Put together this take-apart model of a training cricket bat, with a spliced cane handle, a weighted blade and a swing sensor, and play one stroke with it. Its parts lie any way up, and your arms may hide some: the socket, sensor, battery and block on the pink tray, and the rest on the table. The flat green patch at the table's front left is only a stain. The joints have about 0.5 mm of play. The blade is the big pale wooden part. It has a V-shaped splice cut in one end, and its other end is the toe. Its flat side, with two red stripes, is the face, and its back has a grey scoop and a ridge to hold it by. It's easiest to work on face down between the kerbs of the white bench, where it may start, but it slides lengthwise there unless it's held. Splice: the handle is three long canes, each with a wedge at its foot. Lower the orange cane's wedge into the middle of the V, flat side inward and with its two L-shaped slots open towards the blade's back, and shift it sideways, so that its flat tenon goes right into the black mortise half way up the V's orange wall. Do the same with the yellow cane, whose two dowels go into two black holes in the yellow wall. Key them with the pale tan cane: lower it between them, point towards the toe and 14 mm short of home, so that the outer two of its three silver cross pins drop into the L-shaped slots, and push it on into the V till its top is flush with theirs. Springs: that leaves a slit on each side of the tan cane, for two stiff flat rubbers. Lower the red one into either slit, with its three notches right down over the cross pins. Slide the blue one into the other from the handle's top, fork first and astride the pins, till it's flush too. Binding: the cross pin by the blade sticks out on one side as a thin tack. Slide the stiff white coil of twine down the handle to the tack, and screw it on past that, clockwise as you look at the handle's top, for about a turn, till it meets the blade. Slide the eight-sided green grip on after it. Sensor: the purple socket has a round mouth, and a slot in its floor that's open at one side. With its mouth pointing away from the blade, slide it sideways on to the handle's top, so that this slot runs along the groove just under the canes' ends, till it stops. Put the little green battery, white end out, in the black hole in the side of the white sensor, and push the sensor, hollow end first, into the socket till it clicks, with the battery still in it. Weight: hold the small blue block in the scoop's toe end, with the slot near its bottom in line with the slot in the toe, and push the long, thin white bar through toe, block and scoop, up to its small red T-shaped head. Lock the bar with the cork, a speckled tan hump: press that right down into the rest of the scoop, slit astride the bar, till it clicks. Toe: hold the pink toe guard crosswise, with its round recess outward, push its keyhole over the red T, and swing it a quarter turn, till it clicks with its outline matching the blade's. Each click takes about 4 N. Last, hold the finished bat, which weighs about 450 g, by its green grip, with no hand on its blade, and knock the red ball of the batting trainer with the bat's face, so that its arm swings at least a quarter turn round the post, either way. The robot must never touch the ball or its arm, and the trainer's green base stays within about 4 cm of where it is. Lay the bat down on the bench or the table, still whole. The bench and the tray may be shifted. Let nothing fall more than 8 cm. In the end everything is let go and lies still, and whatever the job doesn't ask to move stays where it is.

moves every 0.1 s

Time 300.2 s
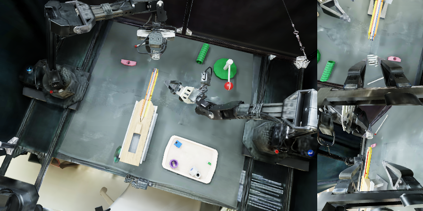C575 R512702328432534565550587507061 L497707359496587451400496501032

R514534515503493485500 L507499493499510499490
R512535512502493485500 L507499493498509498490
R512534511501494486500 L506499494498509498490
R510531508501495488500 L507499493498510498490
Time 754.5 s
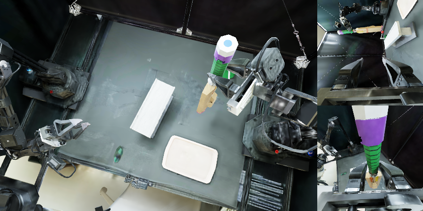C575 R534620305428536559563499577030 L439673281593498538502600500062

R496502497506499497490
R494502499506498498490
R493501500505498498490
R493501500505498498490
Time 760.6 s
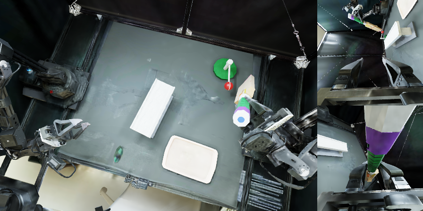C575 R561648292454526585553431549029 L439673281593498538502600500062

R496533485502491504490
R494526486502492504490
R494519488504493502490
R487509498506495500490
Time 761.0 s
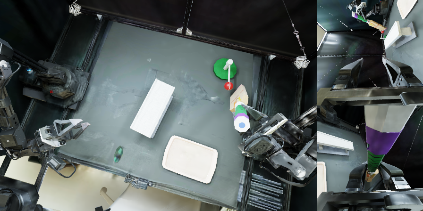C575 R561657289448528581554437557029 L439673281593498538502600500062

R480503506507496499490
R472497517507498500490
R467494524507500500490
R472494518507500500490
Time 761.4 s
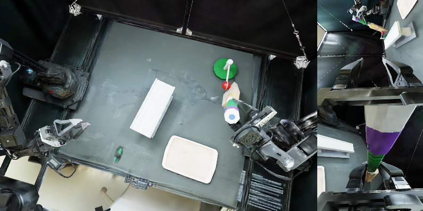C575 R555658296450528582556439556029 L439673281593498538502600500062

R475488520504503503490
R475482523501506505490
R478481523501507505490
R480482527500509506490
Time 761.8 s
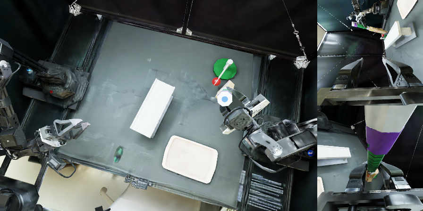C575 R550654304456530585566446553029 L439673281593498538502600500062

R479482530499510508490
R482486525500508506490
R484486528501509505490
R483486531500511506490
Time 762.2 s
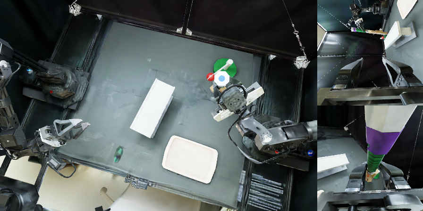C575 R547650314466532589578457545029 L439673281593498538502600500062

R485488526501508505490
R488489529501510506490
R488489533500512507490
R489490526501508505490
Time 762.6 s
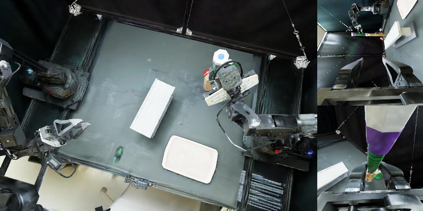C575 R546647324477534591588468534029 L439673281593498538502600500062

R492491530502509505490
R492492535501512507490
R494491542501516509490
R497492544502517509490
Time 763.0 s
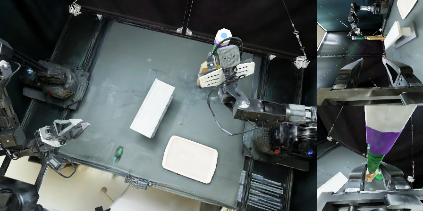C575 R546646335490536593596480518029 L439673281593498538502600500062

R500493544503517508490
R502494544503518508490
R504495544503518507490
R506496544504518506490
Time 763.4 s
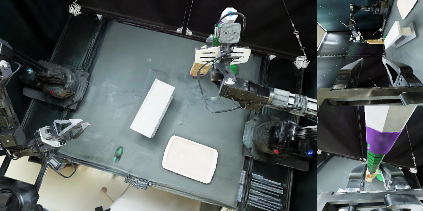C575 R548645349509537592600493494029 L439673281593498538502600500062

R503496530504511502490
R504495528505510501490
R505496529505511501490
R506496530504512501490
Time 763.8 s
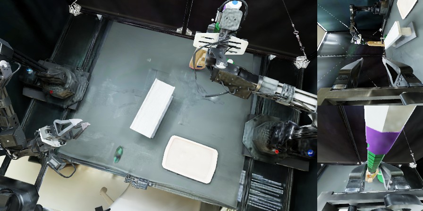C575 R552646359523538590597499475029 L439673281593498538502600500062

R507495528504510500490
R505495523504508499490
R503494519505506498490
R502494516504504497490
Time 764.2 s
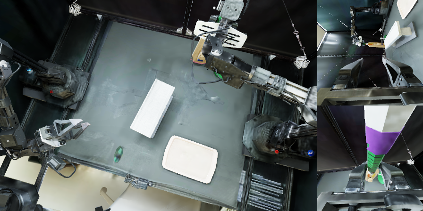C575 R554646364531538587594501466029 L439673281593498538502600500062

R501494514504503497490
R502494514504503497490
R501494513504502497490
R501494514504503497490
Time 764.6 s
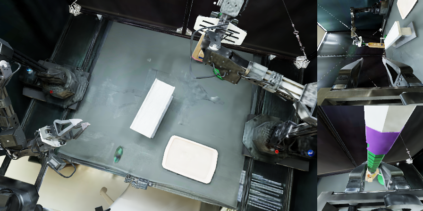C575 R556646367535538585592501461029 L439673281593498538502600500062

R501494513504502498490
R500494510504501497490
R499495507504499497490
R497494506504498497490
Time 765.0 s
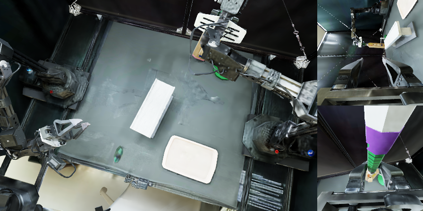C575 R557646368537538584591502459029 L439673281593498538502600500062

R497494506504498497490
R497494506504499497490
R498494506504499497490
R497494506504498497490
R497494506504498497490
R498494506504499497490
R498494506504499497490
R498494506504498496490
R497494506504498496490
R497494506504498496490
R498494506504498496490
R498494506504498496490
R498494506504498496490
R498494506504498496490
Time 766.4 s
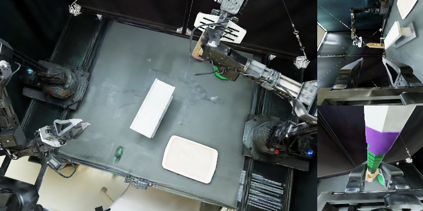C575 R556646368537538585591502459029 L439673281593498538502600500062

R498494505504499496490
R498496504503499497490
R499497503
R499497502
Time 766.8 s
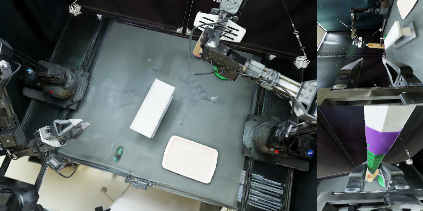C575 R556645369537536585591501459029 L439673281593498538502600500062

R499498502
R499498502
R499498502
R499498502
R499496501502496500490
R498494501502493502490
R500490500502489504490
R502485499502487507490
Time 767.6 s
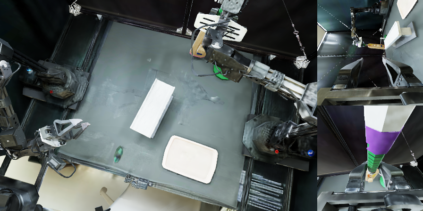C575 R555644370528536589595505468029 L439673281593498538502600500062

R503482498502484508490
R503481498501483509490
R503478499501482509490
R503477500500482509490
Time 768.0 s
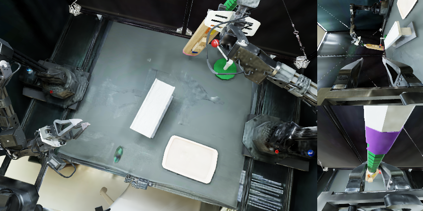C575 R555638369506538592598516487029 L439673281593498538502600500062

R501475499499482509490
R500474498498482510490
R496473495498482510490
R492472493498482512490
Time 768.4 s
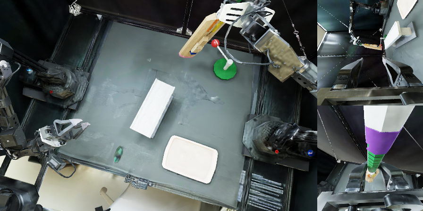C575 R556631369483542589597525507029 L439673281593498538502600500062

R485472489498482513490
R481470485499482514490
R477474482499483515490
R476477481498483515490
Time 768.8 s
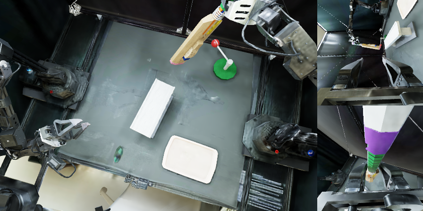C575 R550626364460542582590537525029 L439673281593498538502600500062

R473480480497483516490
R473481479497484516490
R471484478496485516490
R471488477495485515490
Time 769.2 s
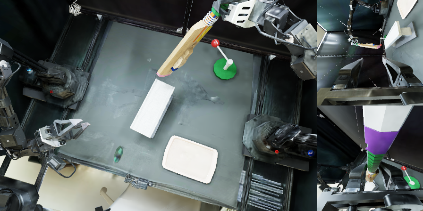C575 R541623357440539570578550538029 L439673281593498538502600500062

R470492476494485515490
R471496476493485515490
R470500476492485515490
R470503476491486515490
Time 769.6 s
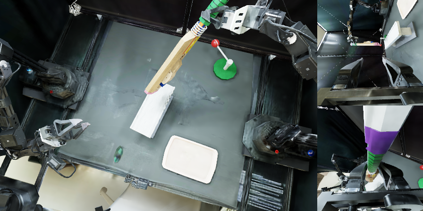C575 R532622348423535554562562548029 L439673281593498538502600500062

R468508476490486514490
R466513475488486513490
R466517475487487512490
R465521474487487511490
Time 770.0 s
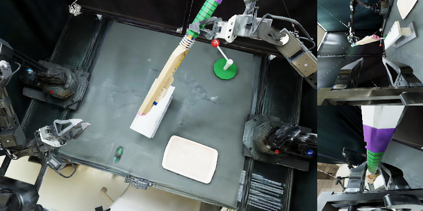C575 R522626340412530537546573551029 L439673281593498538502600500062

R473516481489491508490
R475519483489492507490
R474523481489491507490
R476523482490492507490
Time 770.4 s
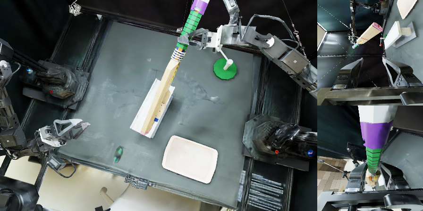C575 R515633334407526524535579550029 L439673281593498538502600500062

R476526481489492506490
R476529481489493506490
R478529483490494505490
R480533483490495504490
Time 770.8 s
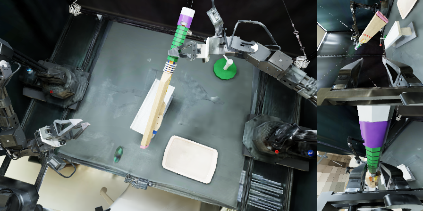C575 R508642329404524514528583548029 L439673281593498538502600500062

R482533485491496504490
R484533486491497503490
R489522490492499503490
R493518494494500502490
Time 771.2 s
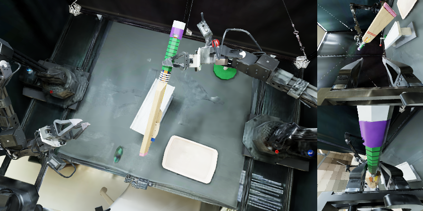C575 R504651326403522510524586545029 L439673281593498538502600500062

R496519496495500502490
R497520497495500501490
R497514497495500501490
R497511497495500501490
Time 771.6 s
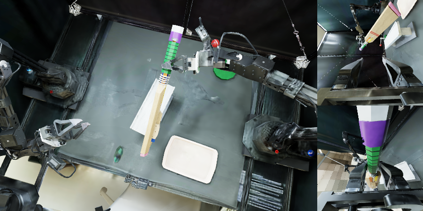C575 R504656326403522510524586545029 L439673281593498538502600500062

R497511497495500502490
R497512497495500502490
R498510497495500501490
R498509497496501501490
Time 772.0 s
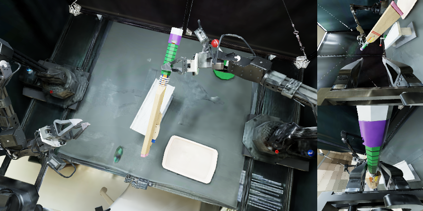C575 R504659325403522509524586545029 L439673281593498538502600500062

R498510497496501501490
R498511497496501501490
R498507497496500501490
R498505496496500502490
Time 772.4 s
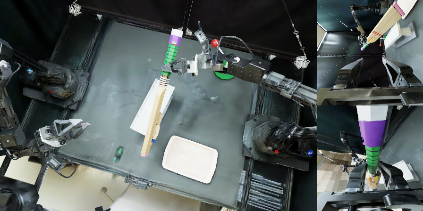C575 R504661326403522510524586545029 L439673281593498538502600500062

R498504496496500501490
R498504496496500501490
R497503496496500501490
R498504497496500501490
R497503496496500501490
R498504497496500501490
R498504497496500501490
R498503497496500501490
R498503497496500501490
R498503497496500501490
R498503497496500501490
R498503497496500501490
R498503497496500501490
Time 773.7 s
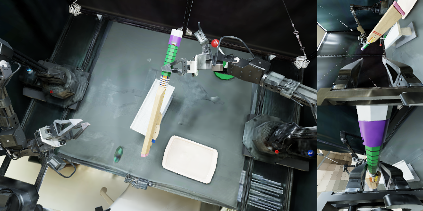C575 R504661326403522510524586544029 L439673281593498538502600500062

R498503497496500501490
R498502497497500501490
R498501497
R499500497
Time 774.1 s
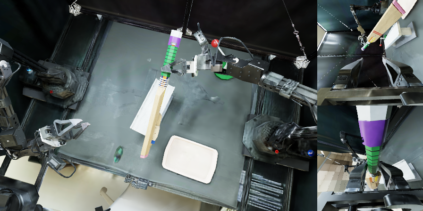C575 R503662325403522510524587542029 L439673281593498538502600500062

R499500498
hold
hold
hold
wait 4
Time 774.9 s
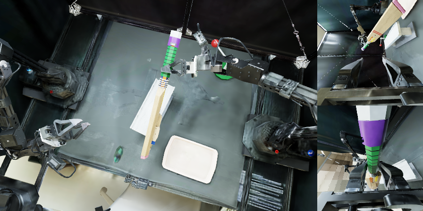C575 R503662325403522509523588542029 L439673281593498538502600500062

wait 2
R499498500501503500490
R498497501502507499490
R498494502503511499490
R499489502505514499490
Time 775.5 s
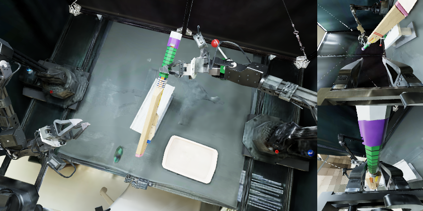C575 R502662325404523518529587540029 L439673281593498538502600500062

R501493502503513497490
R502499502500512494490
R503500502499508494490
R503496502500506495490
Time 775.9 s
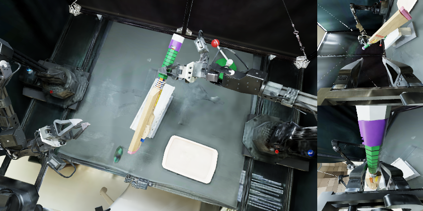C575 R502665325410531529540585533029 L439673281593498538502600500062

R502491503502504496490
R501488503503503497490
R500486503504501498490
R500484504504501498490
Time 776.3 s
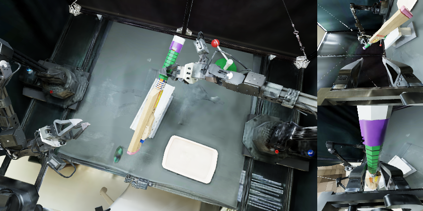C575 R503667325413538531547584527029 L439673281593498538502600500062

R500484504504501498490
R499483504505501498490
R499483504506501499490
R499484505506502499490
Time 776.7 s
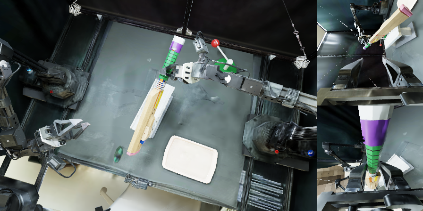C575 R503668325415543532551583525029 L439673281593498538502600500062

R500484505505502499490
R500482506505502500490
R499482506505502499490
R499481506504502500490
